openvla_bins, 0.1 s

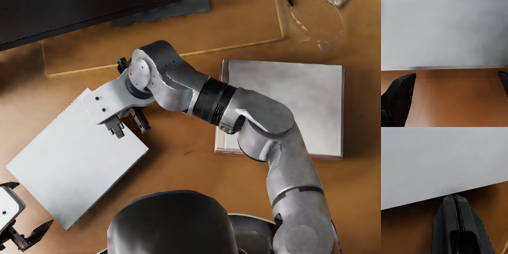R -117 -22 944, -40 38 84, -52 -84 14, 0. L -260 127 921, 48 -32 81, 70 70 -14, 81. Camera 965, 0 -16 -99

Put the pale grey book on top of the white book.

132 125 120 130 131 133 0 128 126 120 127 128 131 255
